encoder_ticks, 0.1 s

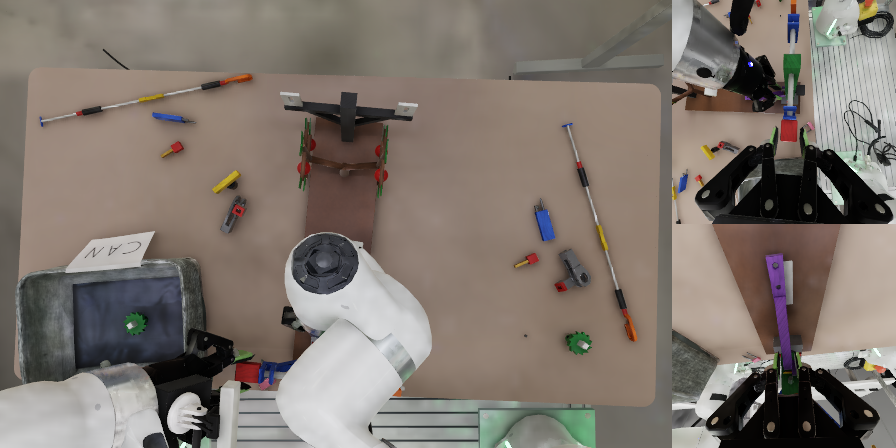R joints 17 12 33 -115 13 111 52, 293 25 85, -39 3 -92, -10 -100 1, 29. L joints -47 -47 15 -155 -17 123 70, 265 142 218, -6 -49 -87, -99 11 0, 39. Camera 455 -8 852, 2 2 -100, -1 -100 -2
2247,2179,2418,734,2197,3312,2639,29,1511,1515,2220,285,1857,3452,2849,39

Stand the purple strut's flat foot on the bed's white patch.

2246,2183,2416,733,2195,3314,2636,29,1512,1513,2220,285,1858,3451,2850,39
